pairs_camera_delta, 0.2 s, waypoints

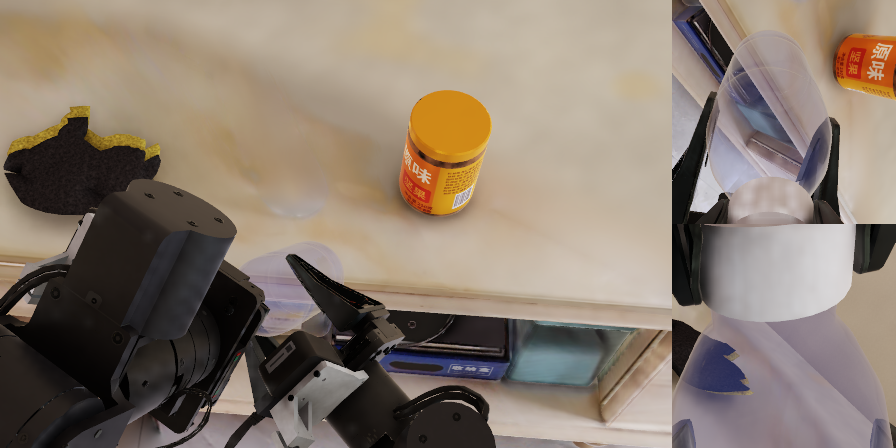R -48 56 685, -65 -72 24, 69 -69 -22, 60. L -69 60 617, 30 -10 95, 49 -84 -24, 28. Camera 751, 4 -51 -86

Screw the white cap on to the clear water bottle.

R: position x=-6 y=+8 z=-2 rotation rx=-0.3 ry=-1.1 rz=-2.3 grip=-40 | L: position x=-6 y=+7 z=+4 rotation rx=+6.5 ry=-3.3 rz=+21.7 grip=-10
